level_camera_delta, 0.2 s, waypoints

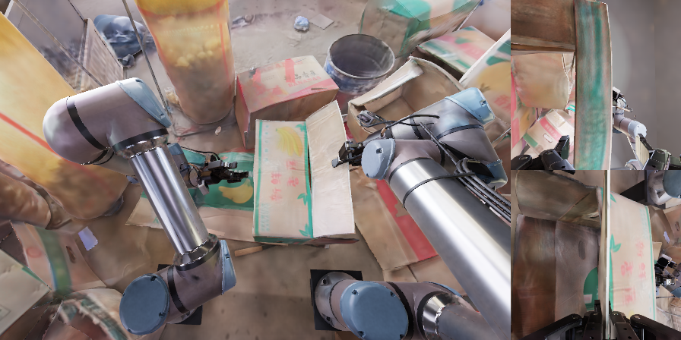R 238 565 285, -57 82 3, -82 -58 6, 5. L -57 682 319, 90 -43 -4, -42 -90 3, 80. Camera 945, -1 91 42, 100 1 0

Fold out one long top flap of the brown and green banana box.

R500500500500500500495 L506504497500500496499
